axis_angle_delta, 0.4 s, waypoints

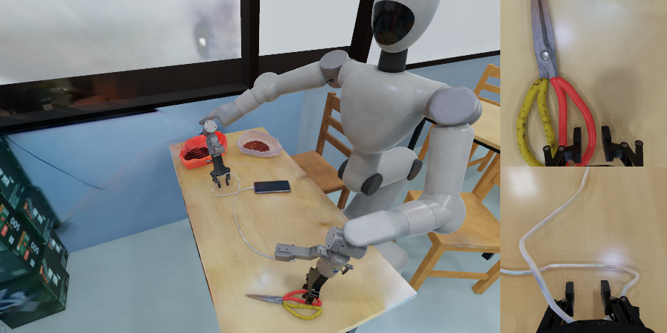R 474 -342 38, 14 69 -71, 98 -19 0, 29. L 492 225 15, 18 -18 -97, -70 -71 0, 22. Camera 872 494 799, -44 -68 -59, -84 54 0

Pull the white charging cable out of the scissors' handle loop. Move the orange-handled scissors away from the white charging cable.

right position: -1.0 -0.7 6.0; rotation: -0.29 0.08 0.95 0.1; gripper: 4.6
left position: -1.0 1.0 5.8; rotation: 0.93 -0.24 0.29 0.2; gripper: 4.3
